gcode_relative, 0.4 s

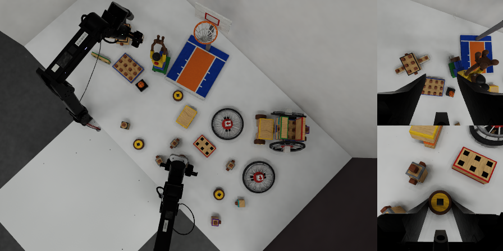R 194 -183 15, 44 25 -86, 49 -87 -1, 51. L 426 331 210, 43 -3 -90, 23 -96 14, 69. Camera 244 -179 1233, 8 7 -99, 71 -70 0

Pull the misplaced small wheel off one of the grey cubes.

T1 G91 G1 X0.0 Y0.0 Z0.0 A0.0 B0.0 C0.0 S9.4
T2 G91 G1 X-3.2 Y81.9 Z-80.1 A3.0 B7.9 C17.0 S69.4
